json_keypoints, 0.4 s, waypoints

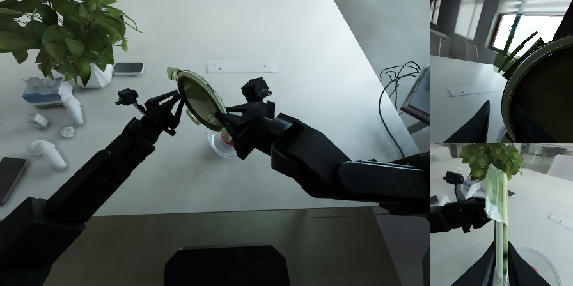R 604 36 263, 67 66 -33, 70 -71 0, 13. L 700 140 209, 75 -64 17, -65 -67 35, 26. Base. Camera 389 66 576, 43 -3 -90, -4 -100 2
{"right": {"points": [523.4, -44.1, 302.3, 592.1, 47.4, 262.6, 615.6, 23.7, 262.6]}, "left": {"points": [610.4, 217.0, 188.9, 685.1, 124.5, 217.3, 715.4, 155.7, 201.2]}, "base": [0.0, 0.0, 0.000]}

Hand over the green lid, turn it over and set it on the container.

{"right": {"points": [522.2, -42.7, 300.6, 594.7, 45.0, 261.1, 609.0, 31.0, 261.5]}, "left": {"points": [586.1, 225.1, 193.6, 655.4, 128.9, 224.1, 688.4, 159.5, 207.9]}, "base": [0.0, 0.0, -0.001]}
